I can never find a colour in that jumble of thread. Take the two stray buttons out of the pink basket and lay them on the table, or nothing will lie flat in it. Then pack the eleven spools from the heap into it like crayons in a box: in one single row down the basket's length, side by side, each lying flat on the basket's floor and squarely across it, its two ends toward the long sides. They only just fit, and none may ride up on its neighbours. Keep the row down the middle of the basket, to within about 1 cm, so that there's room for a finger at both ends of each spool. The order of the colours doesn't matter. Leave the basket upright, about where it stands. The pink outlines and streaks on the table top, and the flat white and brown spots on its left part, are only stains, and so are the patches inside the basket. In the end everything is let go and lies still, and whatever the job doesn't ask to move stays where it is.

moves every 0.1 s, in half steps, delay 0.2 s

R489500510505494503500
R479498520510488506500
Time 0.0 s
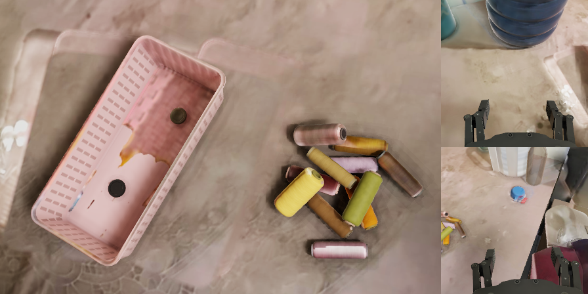C573 R567609256486559580598500517073e532602147 L355612303545560566584498445073e340581180

R468498530514482511500e513488498
R462498535519478511500e520482498
R457504537519472511500
R448500543522468511500
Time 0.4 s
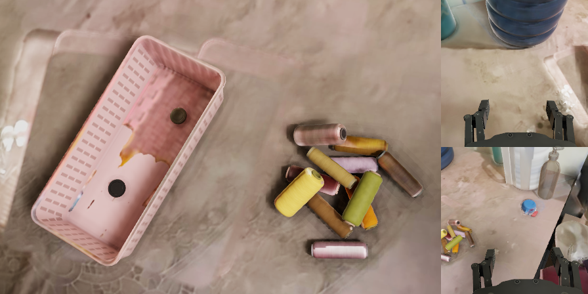C573 R562607261475550583596502528073e534602148 L355612303545560566584498445073e340581180

R439494547527460509500
R430492549528456508500e558482531
R427492547529452506500e573468538
R421498541528448501500
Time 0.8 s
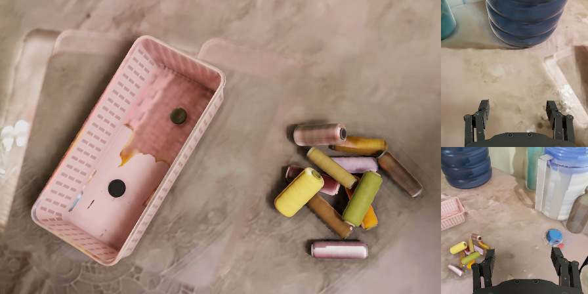C573 R550606270451532581585500552073e541603153 L355612303545560566584498445073e340581180

R418498539529444494500
R415494535532440489500e591454586
R413500527532438482500e595426593
R414510518529440475500
